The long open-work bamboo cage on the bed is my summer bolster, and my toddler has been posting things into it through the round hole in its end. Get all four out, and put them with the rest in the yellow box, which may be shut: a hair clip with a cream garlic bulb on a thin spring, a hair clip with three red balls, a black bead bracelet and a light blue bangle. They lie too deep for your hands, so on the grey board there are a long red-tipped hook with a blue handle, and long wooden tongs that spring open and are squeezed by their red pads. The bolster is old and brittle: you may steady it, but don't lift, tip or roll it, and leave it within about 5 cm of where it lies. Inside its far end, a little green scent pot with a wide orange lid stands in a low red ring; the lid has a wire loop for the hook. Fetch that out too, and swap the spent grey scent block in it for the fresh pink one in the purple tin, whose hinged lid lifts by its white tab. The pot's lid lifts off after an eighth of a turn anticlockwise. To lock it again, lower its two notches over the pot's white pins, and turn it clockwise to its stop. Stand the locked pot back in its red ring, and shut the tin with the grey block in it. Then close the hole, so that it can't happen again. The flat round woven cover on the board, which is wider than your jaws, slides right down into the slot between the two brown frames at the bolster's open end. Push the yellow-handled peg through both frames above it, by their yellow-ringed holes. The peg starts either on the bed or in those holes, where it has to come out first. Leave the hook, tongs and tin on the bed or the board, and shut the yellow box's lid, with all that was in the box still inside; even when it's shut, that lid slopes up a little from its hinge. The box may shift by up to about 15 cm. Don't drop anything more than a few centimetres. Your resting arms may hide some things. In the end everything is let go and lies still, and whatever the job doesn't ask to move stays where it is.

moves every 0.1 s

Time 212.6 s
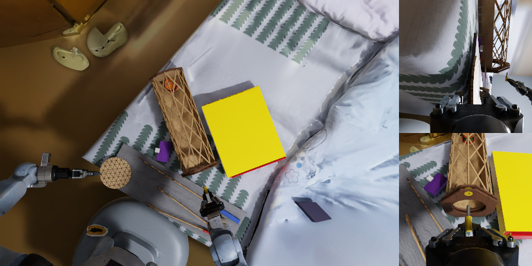C587 R504822211482583553594499534013e546707101 L389856222598519495519402499033e294770175

L507499503501500500467
L504498501500501500467
L501499500500500500477
L500501500501500501494e500502496
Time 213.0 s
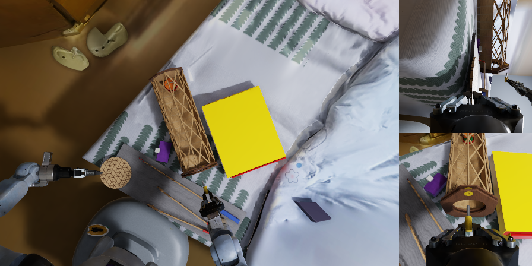C587 R504822211482583553594499534013e546707101 L390855223598519495519402499007e294771174

L499501500500500501494
L499502500500500501494
L499495500
L499489500
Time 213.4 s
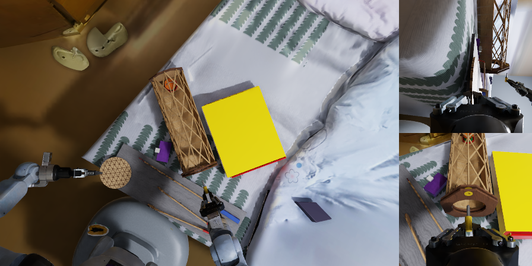C587 R504822211482583553594499534013e546707101 L390854223598520495520402499007e294770174

L500480500
L500474499
L500472498
L501472498
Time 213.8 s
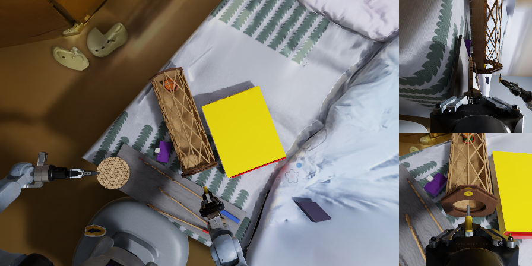C587 R504822211482583553594499534013e546707101 L390844223598520495520402499005e291760176

L501476498e497463523
L501481498e500462529
L501491495
L501497495
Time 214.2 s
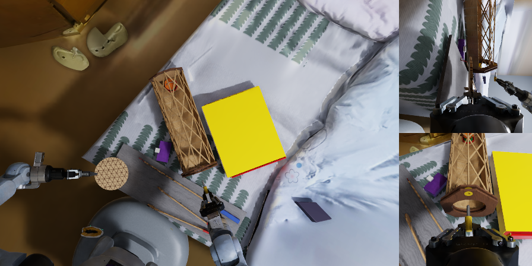C587 R504822211482583553594499534013e546707101 L390838223598520495520402498005e290750182

L501499499
L501498501
L501498501
L501498501
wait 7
L508495500503501501496
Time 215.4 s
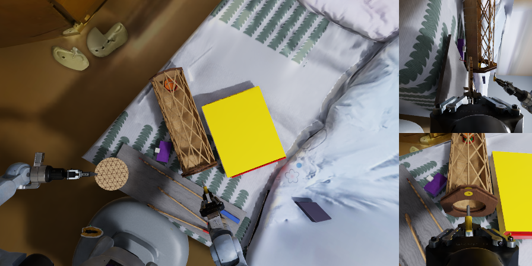C587 R504822211482583553594499534013e546707101 L391838223598521495520402498005e290749183

L515490500506503502496
L531479500511506504496e501481509
L542473500515507507496e499483503
L550466497517509507496
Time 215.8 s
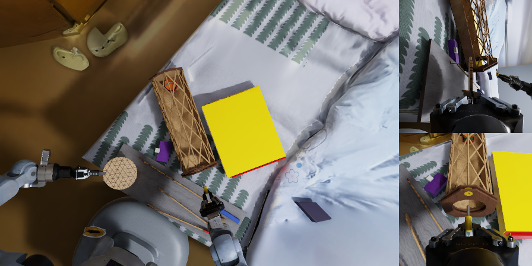C587 R504822211482583553594499534013e546707101 L403831224595530492528406480005e290744184

L549466497517509506496
L550464499517509506496
L550464499518509506496
L551463499519509506496e508491523
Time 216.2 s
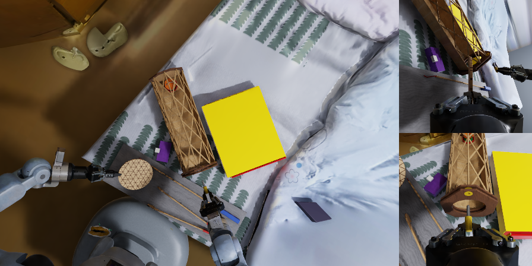C587 R504822211482583553594499534013e546707101 L419821224591540490533415458005e290744184

L550465499518509507496e511488532
L549466497517509507496
L548467498518509507496
L549465499518509507496
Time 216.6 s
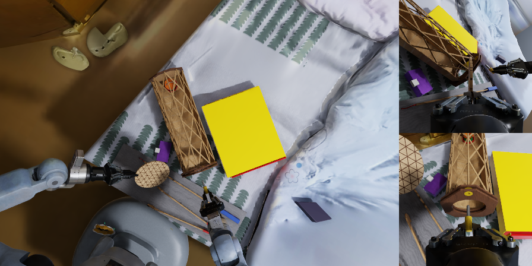C587 R504822211482583553594499534013e546707101 L441807225584554492535435433005e298738201

L550465500518509507496
L549465501519509506496
L548466501519509507496
L542473503514507505496
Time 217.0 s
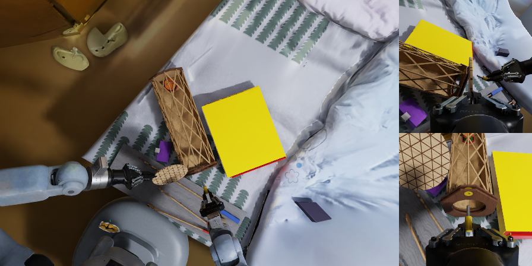C587 R504822211482583553594499534013e546707101 L459795225577563496531457416005e314728220

L538480506510505503496e539481531
L531487510508503503496e534486524
L528491509505502502496
L524495511
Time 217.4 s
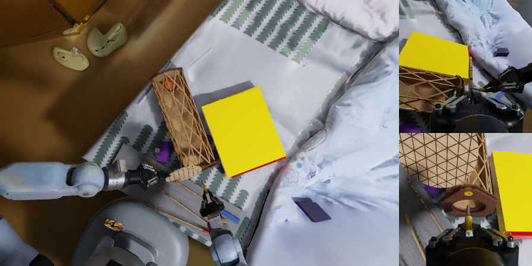C587 R504822211482583553594499534013e546707101 L472790227575566498528465411005e327721230

L520497512
L516499510
L512499509
L508499507
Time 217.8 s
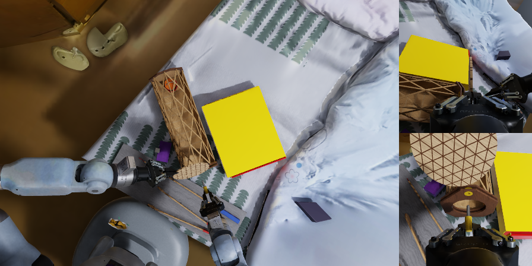C587 R504822211482583553594499534013e546707101 L478790229575566498528465411005e334719233

L507499506
L507500506
L507500506
L507500506
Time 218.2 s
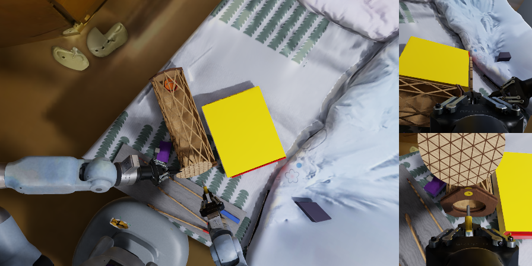C587 R504822211482583553594499534013e546707101 L481790230575566498528465411005e337718234

L507499506e509492502
L505499506e507492501
L502500505
L500500504
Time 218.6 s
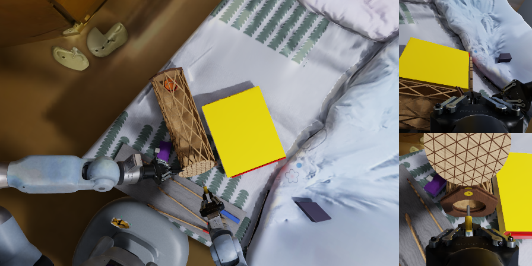C587 R504822211482583553594499534013e546707101 L483789231575566498529465411005e339717235

L500500503
L500500503
L499500502
L499500502
L499500502
L499500503
L499500503
L500500502
L500500502
L500500502
L500500502
L500500502
L500500502
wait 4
L500502501501500501496
L500504502501501502496
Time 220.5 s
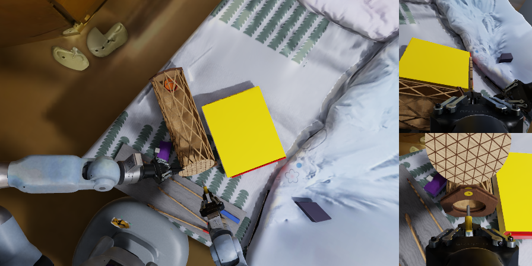C587 R504822211482583553594499534013e546707101 L483790232575566499529466411005e340716235

L500506502500501502496
L500507502499501502496
L500505500
L500506500500500502496
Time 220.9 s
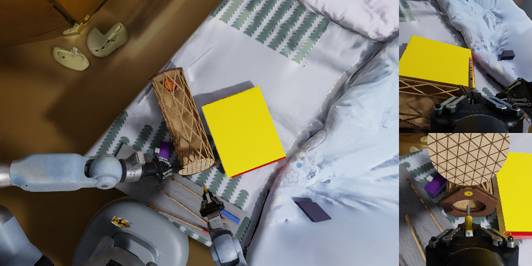C587 R504822211482583553594499534013e546707101 L483791233573568498529467410005e341716235

L500507500500500502496
L499507500
L499507501e504495500
L499508500e504495500
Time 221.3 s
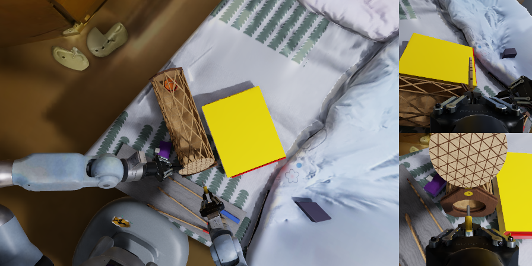C587 R504822211482583553594499534013e546707101 L483794233572569499530467410005e343715236

L499506501
L500503498503500502496
L502501495507500503496
L502501492509500504496
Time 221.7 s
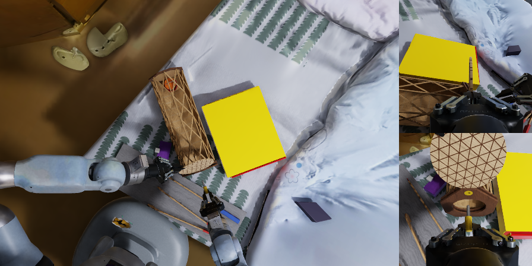C587 R504822211482583553594499534013e546707101 L483795233570572503531474409005e345713236

L501500494507500503496
L502500494506500502496
L502501493506500502496
L502501492506500502496
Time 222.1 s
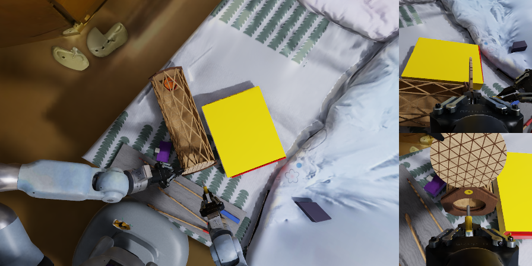C587 R504822211482583553594499534013e546707101 L484796231567573510532484407005e350710237

L502501492506500503496
L502501491507500503496
L502500493505501502496
L501502494504501501496
